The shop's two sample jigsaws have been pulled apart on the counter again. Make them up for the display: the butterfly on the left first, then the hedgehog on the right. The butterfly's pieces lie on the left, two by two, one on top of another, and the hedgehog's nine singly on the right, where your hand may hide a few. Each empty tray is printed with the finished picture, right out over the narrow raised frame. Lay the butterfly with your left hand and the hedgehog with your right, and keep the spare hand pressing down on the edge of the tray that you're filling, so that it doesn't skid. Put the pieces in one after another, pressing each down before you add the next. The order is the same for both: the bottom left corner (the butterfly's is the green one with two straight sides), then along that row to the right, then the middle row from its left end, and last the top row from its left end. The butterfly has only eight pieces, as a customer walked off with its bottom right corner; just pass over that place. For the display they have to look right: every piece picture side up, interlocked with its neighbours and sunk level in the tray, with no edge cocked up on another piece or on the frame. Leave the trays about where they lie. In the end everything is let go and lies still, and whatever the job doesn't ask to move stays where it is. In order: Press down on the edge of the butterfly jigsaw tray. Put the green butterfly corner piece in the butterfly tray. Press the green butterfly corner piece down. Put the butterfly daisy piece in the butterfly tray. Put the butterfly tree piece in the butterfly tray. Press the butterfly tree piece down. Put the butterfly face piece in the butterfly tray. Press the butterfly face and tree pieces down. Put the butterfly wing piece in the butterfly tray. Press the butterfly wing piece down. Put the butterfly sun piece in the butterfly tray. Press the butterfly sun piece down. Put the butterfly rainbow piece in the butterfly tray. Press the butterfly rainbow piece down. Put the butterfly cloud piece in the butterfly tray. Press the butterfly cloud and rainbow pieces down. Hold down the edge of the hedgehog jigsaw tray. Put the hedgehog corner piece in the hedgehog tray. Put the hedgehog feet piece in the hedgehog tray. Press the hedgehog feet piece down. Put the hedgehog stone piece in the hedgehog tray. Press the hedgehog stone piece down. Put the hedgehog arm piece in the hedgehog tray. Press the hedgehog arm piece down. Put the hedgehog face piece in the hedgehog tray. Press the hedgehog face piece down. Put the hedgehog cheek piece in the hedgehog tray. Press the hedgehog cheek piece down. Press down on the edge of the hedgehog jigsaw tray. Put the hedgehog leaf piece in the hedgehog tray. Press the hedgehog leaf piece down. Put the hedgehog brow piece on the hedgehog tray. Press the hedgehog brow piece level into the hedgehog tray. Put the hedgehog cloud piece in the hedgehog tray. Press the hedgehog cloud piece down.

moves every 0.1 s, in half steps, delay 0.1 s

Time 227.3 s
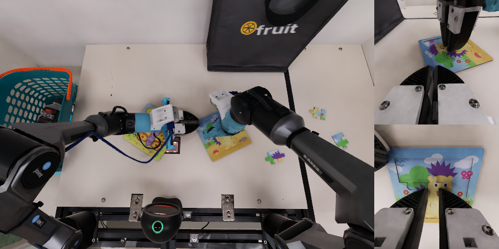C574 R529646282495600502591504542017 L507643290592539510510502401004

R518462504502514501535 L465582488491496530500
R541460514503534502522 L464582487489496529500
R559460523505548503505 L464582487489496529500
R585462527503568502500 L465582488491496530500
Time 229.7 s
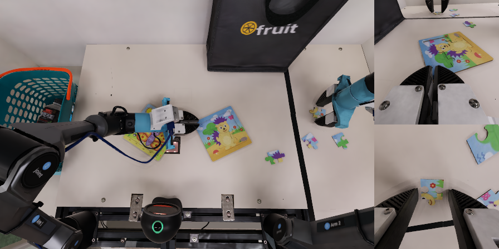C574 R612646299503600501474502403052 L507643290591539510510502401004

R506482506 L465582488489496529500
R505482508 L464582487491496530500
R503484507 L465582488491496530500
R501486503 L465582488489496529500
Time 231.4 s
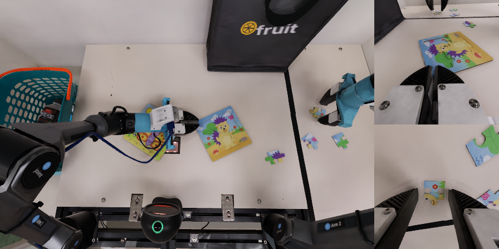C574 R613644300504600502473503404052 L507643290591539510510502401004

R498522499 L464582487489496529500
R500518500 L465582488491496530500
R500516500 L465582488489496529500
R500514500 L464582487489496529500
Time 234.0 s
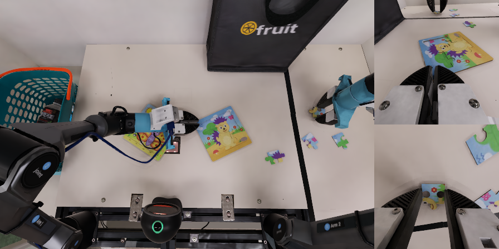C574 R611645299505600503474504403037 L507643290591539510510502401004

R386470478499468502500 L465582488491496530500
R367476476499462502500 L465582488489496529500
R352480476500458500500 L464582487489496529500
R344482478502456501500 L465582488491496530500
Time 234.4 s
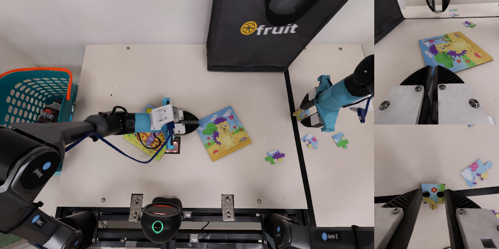C574 R595641296504600502488502401037 L507643290591539510510502401004

R341486479504454500500 L465582488491496530500
R341488479504456500500 L464582487489496529500
R348492478504458500500 L464582487489496529500
R355496480502462501500 L465582488491496530500
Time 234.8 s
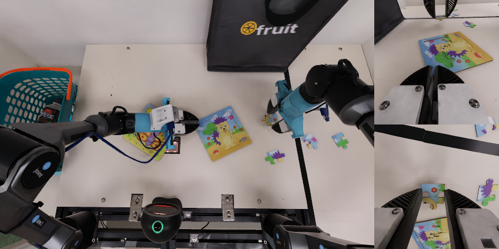C574 R568639291503600502516502401037 L507643290591539510510502401004

R374498483502466501500 L465582488489496529500
R389500485502470501500 L464582487489496529500
R422506489502480501500 L465582488491496530500
R445510494502486501500 L465582488491496530500
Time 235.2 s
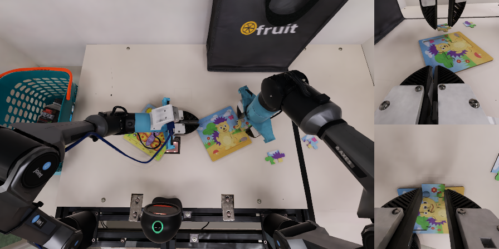C574 R543639287502600504540503408037 L507643290591539510510502401004

R469514497502494501500 L464582487489496529500
R483516497 L464582487489496529500
R492518497 L465582488489496529500
R494516499 L465582488489496529500
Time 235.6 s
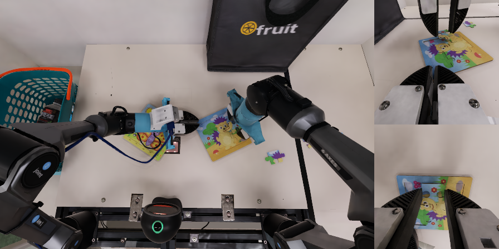C574 R538642287501600505544504410037 L507643290591539510510502401004

R496510500 L464582487489496529500
R497506501 L465582488491496530500
L465582488489496529500
L464582487489496529500
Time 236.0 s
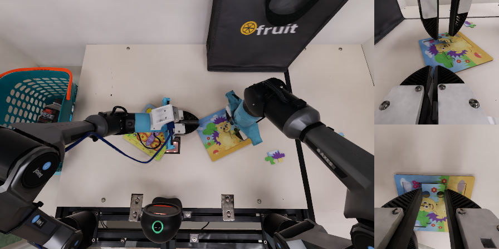C574 R537643287501600505543504410037 L507643290591539510510502401004

L464582487489496529500
L465582488489496529500
L465582488491496530500
L464582487489496529500
L464582487489496529500
L465582488491496530500
R498504499 L465582488491496530500
R498508499 L464582487489496529500
R498510499 L464582487489496529500
R497510501 L465582488489496529500
R497506501 L465582488491496530500
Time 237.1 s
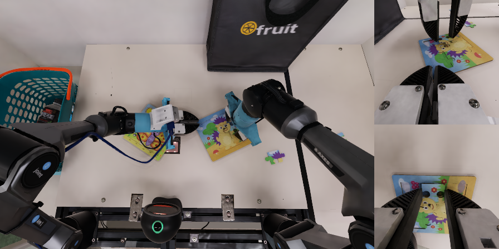C574 R537645286501600504543503410037 L507643290591539510510502401004

L465582488491496530500
L464582487489496529500
L464582487489496529500
L465582488489496529500
L465582488491496530500
L465582488491496530500
L464582487489496529500
L464582487489496529500
L465582488489496529500
R506492501500502500500 L465582488491496530500
R511482505 L465582488489496529500
R510484504 L464582487489496529500
R505486503 L465582488489496529500
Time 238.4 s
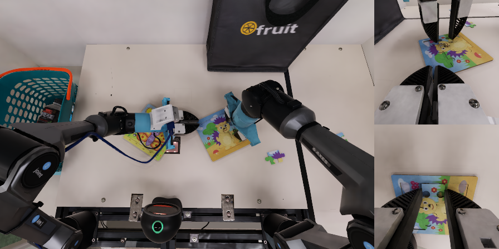C574 R537645286501600505543504410037 L507643290591539510510502401004

R502490501 L465582488491496530500
R499494502 L464582487489496529500
R499496502 L464582487489496529500
R497498501 L465582488489496529500
R497500501 L465582488491496530500
R496502500 L465582488491496530500
L464582487489496529500
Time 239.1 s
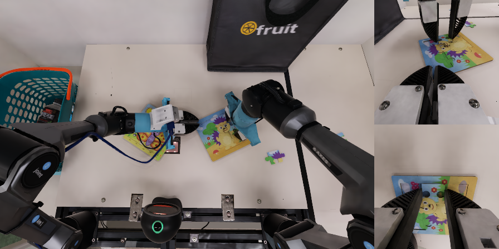C574 R537645286501600505543504410037 L507643290591539510510502401004

L464582487489496529500
L465582488491496530500
L465582488489496529500
L464582487489496529500
L465582488489496529500
L465582488491496530500
L464582487489496529500
L464582487489496529500
L465582488489496529500
R506492501 L465582488491496530500
R512482503 L465582488491496530500
R511484502 L464582487489496529500
R507486504 L464582487489496529500
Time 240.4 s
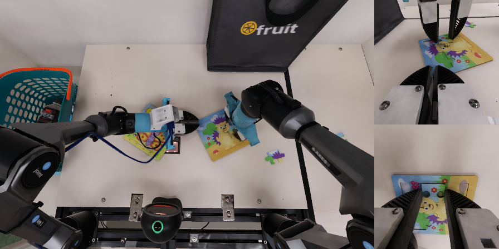C574 R537645286501600505542504409037 L507643290591539510510502401004

R503490502 L465582488489496529500
R501492503 L465582488491496530500
R499494502 L464582487489496529500
R497498501 L465582488489496529500
R496498502 L465582488491496530500
R497500501 L465582488489496529500
L464582487489496529500
L465582488489496529500
L465582488489496529500
L464582487489496529500
L464582487489496529500
L465582488489496529500
L465582488491496530500
L465582488489496529500
L464582487489496529500
L465582488489496529500
R500500500500500500514 L465582488489496529500
R500500500500500500510 L465582488491496530500
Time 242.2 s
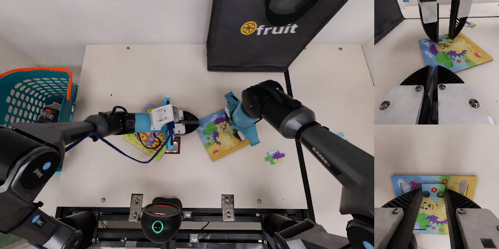C574 R537645286501600505542504410039 L507643290591539510510502401004

L465582488489496529500
L464582487489496529500
L465582488489496529500
L465582488491496530500
R500492500 L464582487489496529500
R498486499 L464582487489496529500
R500486500 L465582488491496530500
R499488502 L465582488489496529500
R499488502500500500469 L464582487489496529500
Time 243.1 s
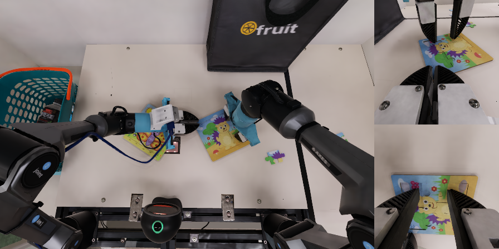C574 R537645286501600505543504410047 L507643290591539510510502401004

R499488502500500500469 L465582488489496529500
R499488502500500500482 L465582488489496529500
R500488500 L464582487489496529500
R500490500 L465582488489496529500
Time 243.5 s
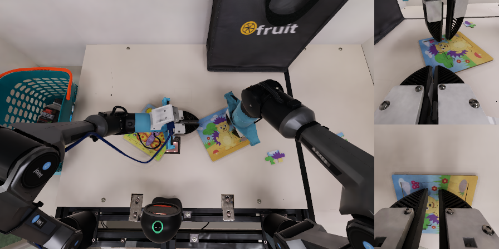C574 R537645286501600504543503410017 L507643290591539510510502401004

R500492500 L465582488491496530500
R500496500 L465582488491496530500
R500502500 L464582487489496529500
R500506500 L464582487489496529500
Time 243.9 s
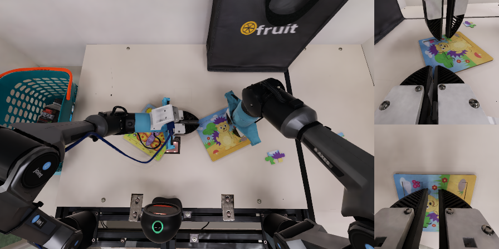C574 R537644286501600504543503410017 L507643290591539510510502401004

R500512500 L465582488489496529500
R499516502 L465582488489496529500
R501522494498502499500 L464582487489496529500
R504530486492502497500 L465582488489496529500
R506528487494500499500 L465582488489496529500
R504522490 L465582488489496529500
R503516495 L464582487489496529500
R502516497 L464582487489496529500
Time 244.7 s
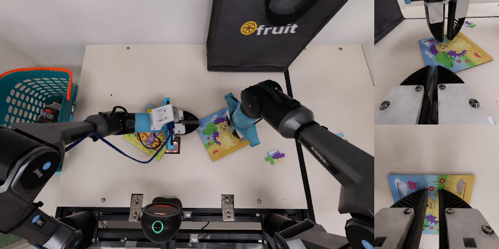C574 R537646285502600503542501409017 L507643290591539510510502401004

R503516495 L465582488489496529500
R500516496 L465582488489496529500
R500514496 L465582488489496529500
R500512496 L465582488489496529500
R500514496 L464582487489496529500
R502514497 L465582488489496529500
R499502502500500500500 L483534494493496512500
R497492508504500500500 L500484500495496492500
R497484508 L498482499496496495500
R499476506 L497482498
R508472505504496500536 L496480500
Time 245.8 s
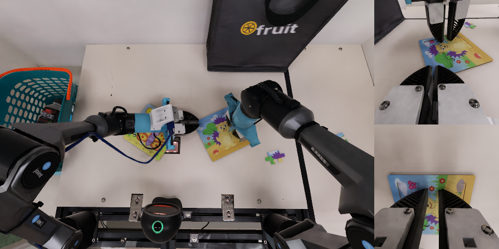C574 R537645286502600503542502409016 L507642290592539510511501401004

R518468504504490500536 L496478500
R543468499503478499522 L503484480498496503500
R570472494501468498505 L511488464497492505500
R596478487499456497500 L525496433496482510500
